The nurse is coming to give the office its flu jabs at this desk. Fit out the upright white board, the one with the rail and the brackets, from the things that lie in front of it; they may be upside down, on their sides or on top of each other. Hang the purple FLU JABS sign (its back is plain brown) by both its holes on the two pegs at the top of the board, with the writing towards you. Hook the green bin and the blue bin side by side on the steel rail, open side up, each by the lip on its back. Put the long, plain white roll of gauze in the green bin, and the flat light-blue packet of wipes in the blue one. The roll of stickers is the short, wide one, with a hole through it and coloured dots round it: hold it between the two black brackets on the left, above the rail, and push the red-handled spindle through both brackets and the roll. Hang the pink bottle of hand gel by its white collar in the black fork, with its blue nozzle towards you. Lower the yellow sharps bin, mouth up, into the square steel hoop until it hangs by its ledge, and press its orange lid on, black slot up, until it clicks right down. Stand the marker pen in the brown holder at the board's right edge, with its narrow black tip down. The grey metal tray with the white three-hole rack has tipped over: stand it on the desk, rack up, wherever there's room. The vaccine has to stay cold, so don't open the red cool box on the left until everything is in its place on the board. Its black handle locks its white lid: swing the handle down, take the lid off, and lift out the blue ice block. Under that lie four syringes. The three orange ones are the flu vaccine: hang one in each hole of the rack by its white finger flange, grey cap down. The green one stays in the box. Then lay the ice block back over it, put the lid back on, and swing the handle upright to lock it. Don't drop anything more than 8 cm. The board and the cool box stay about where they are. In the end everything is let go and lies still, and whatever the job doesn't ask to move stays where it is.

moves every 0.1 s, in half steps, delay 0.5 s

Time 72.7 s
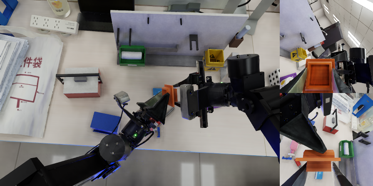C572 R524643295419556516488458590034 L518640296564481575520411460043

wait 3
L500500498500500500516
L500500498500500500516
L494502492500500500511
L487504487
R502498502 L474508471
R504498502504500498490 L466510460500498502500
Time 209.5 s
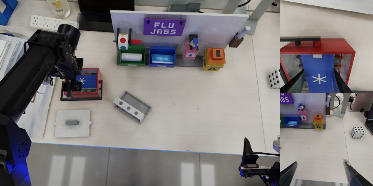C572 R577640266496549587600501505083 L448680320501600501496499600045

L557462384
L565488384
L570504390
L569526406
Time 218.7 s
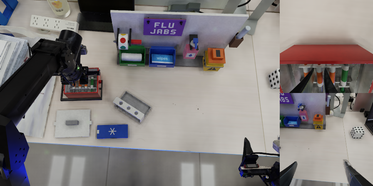C572 R577640266496549587600501505083 L449685323501600508600498504016

L500500498500500500492
L500500498500500500492
hold
hold
hold
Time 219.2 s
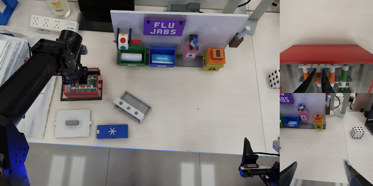C572 R577640266496549587600501505083 L449685323501600508600498504009

hold
L500490498
L500480498
L500460498
L502440500504500498492
L514420497515506489492
L526410496525512481492
L550406491540524468492
L567410486554532459492
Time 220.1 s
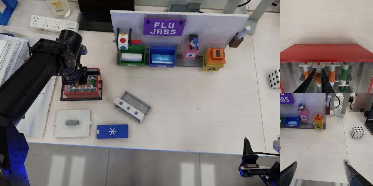C572 R577640266496549587600501505083 L449683322501600507600499504009

L583418483565540452492
L595424484573544450492
L599434482575548454492
L599436480580550457492
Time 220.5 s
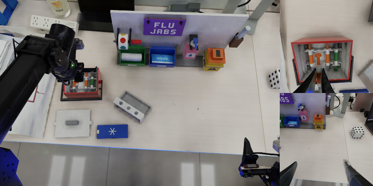C572 R577640266496549587600501505083 L452668320511598519599490497009

L593442479578550461492
L587446477578548463492
L577456475574544470492
L569462474570542472492
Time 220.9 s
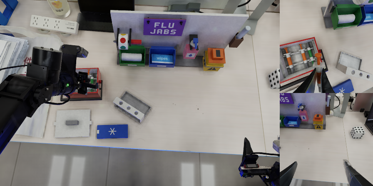C572 R577640266496549587600501505083 L467657312545576547589469465009

L555476477561536478492
L543490477553530481492
L527500482543522485492
L517508485535516490492
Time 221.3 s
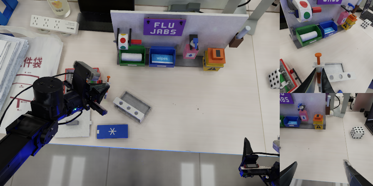C572 R577640266496549587600501505083 L481653305572542555567475431009

L510508491524510493492
L506510494518508495492
L502502498512506495492
L502498498508504498492
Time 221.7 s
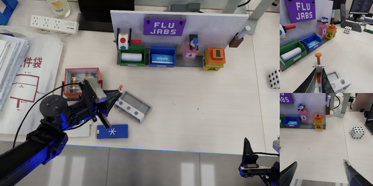C572 R577640266496549587600501505083 L489655301585519549551491415009

L502492500508502498492
L502492500506502498492
L502492500506502498492
L502490500506502498492
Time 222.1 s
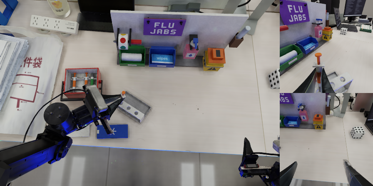C572 R577640266496549587600501505083 L490659299587513547547496412009

L502490500506502498492
L504492500
L502494500
L502496500
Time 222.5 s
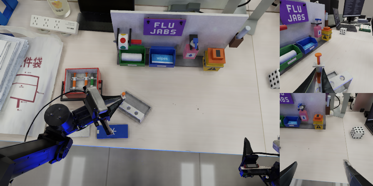C572 R577640266496549587600501505083 L490660299588512547547497412009

L502496500
hold
hold
hold
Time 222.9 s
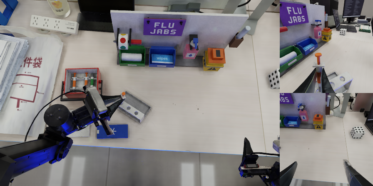C572 R577640266496549587600501505083 L490659299588511547547498412009

L498506500
L498512500498500502492
L498510500
L496512500
L496518500
L496518498
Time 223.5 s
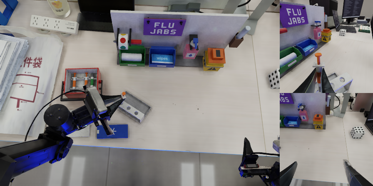C572 R577640266496549587600501505083 L490659299588510546547499411009

L496516498
L496516498
L496514498
L496508498
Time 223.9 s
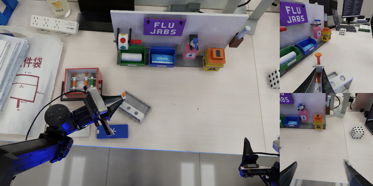C572 R577640266496549587600501505083 L490661299588511546546498411009

L498502498
L498502500
hold
hold
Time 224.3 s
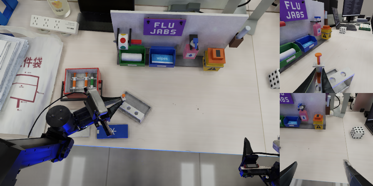C572 R577640266496549587600501505083 L489664299588511546546498411009

L498508498
L496514498
L496516498
L498514500
L498516498
L498516498
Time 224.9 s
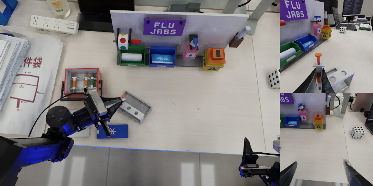C572 R577640266496549587600501505083 L489664299588511546547499412009

L498508498
hold
hold
hold
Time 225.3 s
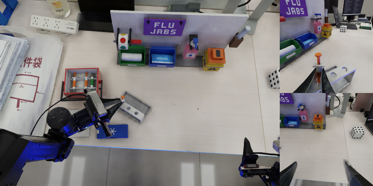C572 R577640266496549587600501505083 L488667299588512546547498412009

hold
L500500500500502502519
L500500500500502502519
L500502500498500502514
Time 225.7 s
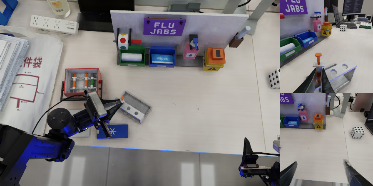C572 R577640266496549587600501505083 L488668298588511546547499412009

hold
hold
hold
hold
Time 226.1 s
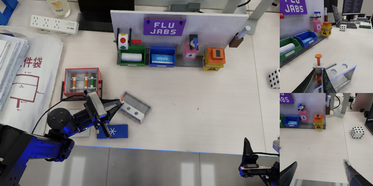C572 R577640266496549587600501505083 L488669298588512546546499411024

L496500498
L492498496
L477498489
L465496482
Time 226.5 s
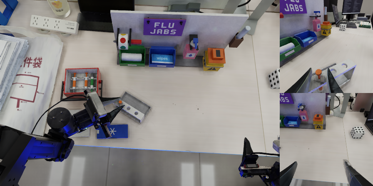C572 R577640266496549587600501505083 L488668298588512546546499411026

L454494475498500500500
L450488473496500500500
L449488481484494501500
L449494487472488504500
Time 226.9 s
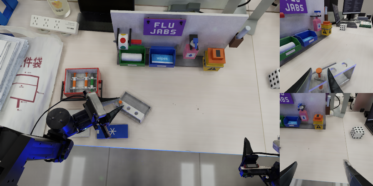C572 R577640266496549587600501505083 L486668298588513546547498412026

L456498499460482506500
L460502508452478507500
L465504520445474511500
L465504526441470513500
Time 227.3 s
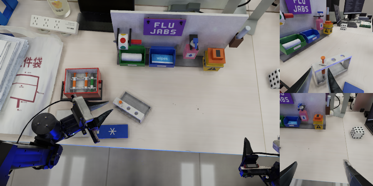C572 R577640266496549587600501505083 L477666294586514549550496413026

L466504530437466518500
L466506532433464520500
L466504534431462526500
L468504534432460530500
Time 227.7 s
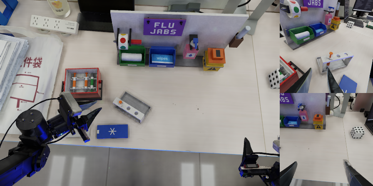C572 R577640266496549587600501505083 L469663296578530554561479423026

L468508532434462534500
L468510530436464536500
L470514528442466535500
L473514526446470537500
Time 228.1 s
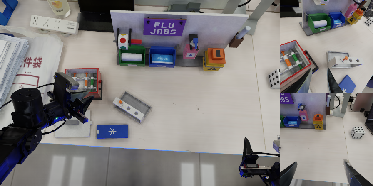C572 R577640266496549587600501505083 L463660305561559553579465450026

L477518521452474537500
L477522517458478535500
L481532511466482530500
L484538509471486526500
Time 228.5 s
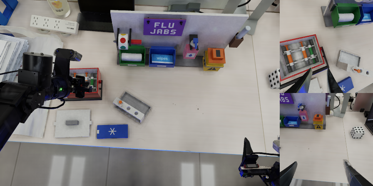C572 R577640266496549587600501505083 L459660314534587537594471481026

L488540503481490519500
L490540501487492513500
L494528500492496506500
L496518500
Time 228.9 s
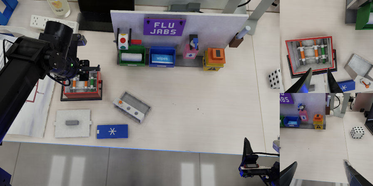C572 R577640266496549587600501505083 L456663321511598517599489498026

L496506498
L496504498
L496504498
L496504498
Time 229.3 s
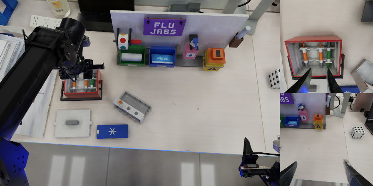C572 R577640266496549587600501505083 L455670322502600508600498503026

L498502498
L496502498
L498502498
hold
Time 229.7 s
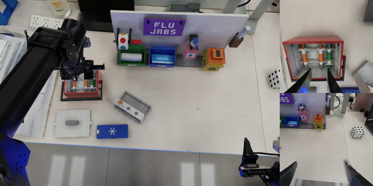C572 R577640266496549587600501505083 L455671322502600508600498503026

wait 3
L500512500500500500489
L500522502500500500489
L500538504500500500493
L500548508
L499552510
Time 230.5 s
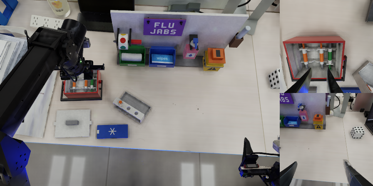C572 R577640266496549587600501505083 L455671322502600507600498504026

L499550510
L500536508
L500522506
L500510504
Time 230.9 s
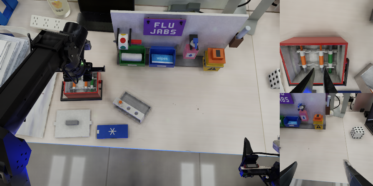C572 R577640266496549587600501505083 L455677322501600506600499504016

L500504502
hold
hold
hold
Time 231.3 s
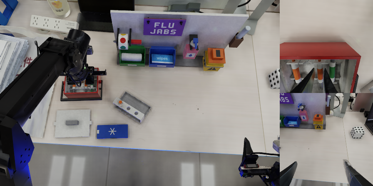C572 R577640266496549587600501505083 L455684322501600507600498504016

L500502502502500500485
L500502502502500500485
L500500500502500502492
L500500502502500502492
L500500502500500502492
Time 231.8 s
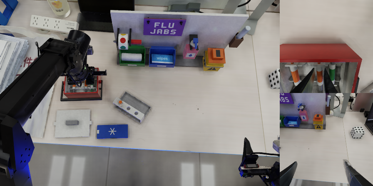C572 R577640266496549587600501505083 L455685323501600507600498504016

hold
hold
hold
hold
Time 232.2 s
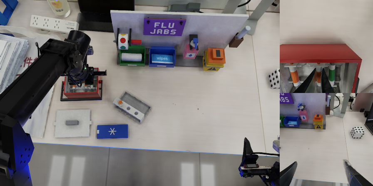C572 R577640266496549587600501505083 L455685323501600508600499504009

L500490498
L500480498
L502460498502500500492
L504442498504502500492
L514420493518510501492
L523406491530516502492
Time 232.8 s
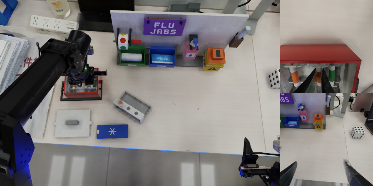C572 R577640266496549587600501505083 L455684323500600508600499504009

L545406483548526503492
L557412481562532502492
L573422476574534500492
L581426477582532495492
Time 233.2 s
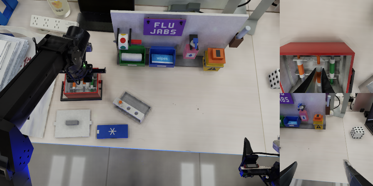C572 R577640266496549587600501505083 L454676323499599511600501503009

L585436477584526491492
L585440475581522485492
L581448473577516479492
L578452471573512474492
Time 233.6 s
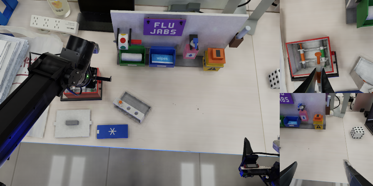C572 R577640266496549587600501505083 L464661316502590544599505484009

L570462472562508470492
L560468470556506469492
L549482473546502471492
L537494474539502474492
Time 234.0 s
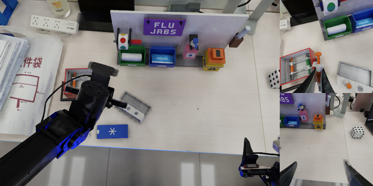C572 R577640266496549587600501505083 L480654308517560578595511472009

L525502481529502476492
L517512483521502481492
L509514489513500487492
L503514490510500491492
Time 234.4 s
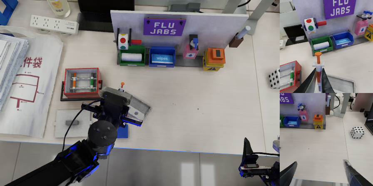C572 R577640266496549587600501505083 L491653301527528592595507470009

L502506494506500494492
L502500496504502496492
L502494498504502496492
L502496500
